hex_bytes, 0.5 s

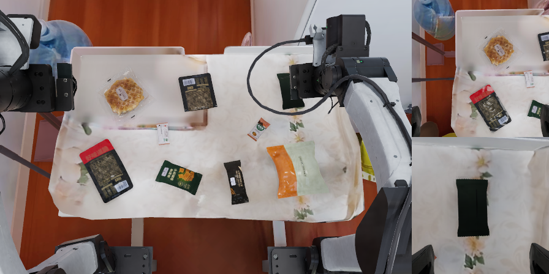R 218 734 372, -5 90 43, 100 1 9, 76. L -268 548 273, 0 87 49, 100 0 -1, 98. Camera 864, -1 95 32, 100 1 0

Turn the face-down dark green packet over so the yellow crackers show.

8077CD92B8027DD7F13AE800800800800800800000
